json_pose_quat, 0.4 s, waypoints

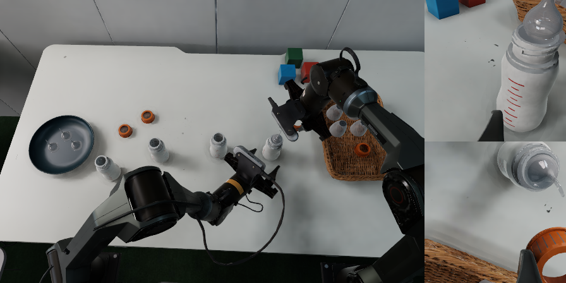R 373 -190 169, 10 3 -99, 86 49 10, 38. L 296 -115 73, 69 -61 -37, -65 -76 4, 73. Camera -4 1 858, 41 4 -91, 4 -100 -2
{"right": {"position": [0.373, -0.190, 0.169], "rotation": [0.035, 0.501, 0.864, 0.039], "gripper": 0.038}, "left": {"position": [0.296, -0.115, 0.073], "rotation": [0.208, 0.781, -0.279, 0.519], "gripper": 0.073}}

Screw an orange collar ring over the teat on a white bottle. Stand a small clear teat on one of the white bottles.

{"right": {"position": [0.365, -0.161, 0.172], "rotation": [0.027, 0.348, 0.937, 0.025], "gripper": 0.033}, "left": {"position": [0.298, -0.106, 0.068], "rotation": [0.194, 0.752, -0.260, 0.574], "gripper": 0.074}}
